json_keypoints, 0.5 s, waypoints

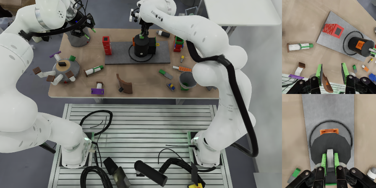R 613 0 177, -1 26 -97, 100 4 0, 13. L 504 287 301, 22 -29 -93, 51 -78 37, 40. Camera -192 25 1009, 43 -2 -91, 0 -100 2
{"right": {"points": [613.9, -30.6, 292.7, 596.1, -0.3, 176.8, 629.2, 1.1, 176.8]}, "left": {"points": [477.3, 321.8, 412.6, 519.2, 263.4, 311.9, 489.0, 310.1, 290.0]}}

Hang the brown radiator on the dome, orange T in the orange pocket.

{"right": {"points": [614.3, -32.8, 299.7, 584.6, -3.2, 183.8, 641.1, -0.8, 183.7]}, "left": {"points": [477.0, 322.0, 412.3, 518.9, 263.7, 311.6, 488.7, 310.2, 289.8]}}
